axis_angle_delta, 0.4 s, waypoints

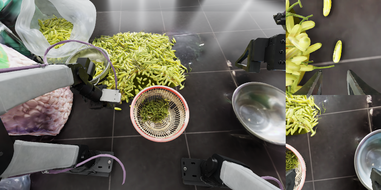R 272 -276 317, 48 1 -88, 0 -100 -1, 90. L 237 184 56, -1 -34 -94, -100 -1 1, 29. Camera 48 -2 562, 43 6 -90, 7 -100 -4

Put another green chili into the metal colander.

right position: 0.0 0.0 0.0
left position: -0.5 -2.1 -4.1; rotation: -0.37 -0.02 -0.93 3.6; gripper: 3.0
